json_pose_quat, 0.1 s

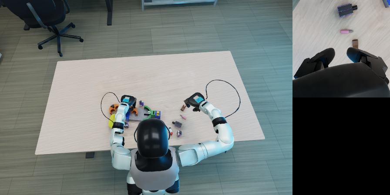R 301 -248 175, 0 0 -100, 70 72 0, 23, tips -11 67 126, -10 97 124, -47 42 56. L 369 118 80, -8 -16 -98, 87 -48 1, 13, tips 9 70 124, 10 91 128, 46 40 54. Camera -112 27 1105, 47 -1 -88, -5 -100 -2
{"right": {"position": [0.301, -0.248, 0.175], "rotation": [0.002, -0.376, -0.927, 0.001], "gripper": 0.023, "thumb": [-0.011, 0.067, 0.126], "index": [-0.010, 0.097, 0.124], "middle": [-0.047, 0.042, 0.056]}, "left": {"position": [0.369, 0.118, 0.080], "rotation": [0.051, 0.858, 0.505, -0.076], "gripper": 0.013, "thumb": [0.009, 0.070, 0.124], "index": [0.010, 0.091, 0.128], "middle": [0.046, 0.040, 0.054]}}

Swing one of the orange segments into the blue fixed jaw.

{"right": {"rotation": [0.002, -0.375, -0.927, 0.000], "gripper": 0.026, "index": [-0.010, 0.096, 0.123], "middle": [-0.047, 0.042, 0.055]}, "left": {"position": [0.366, 0.119, 0.079], "rotation": [0.046, 0.892, 0.440, -0.090], "gripper": 0.000}}
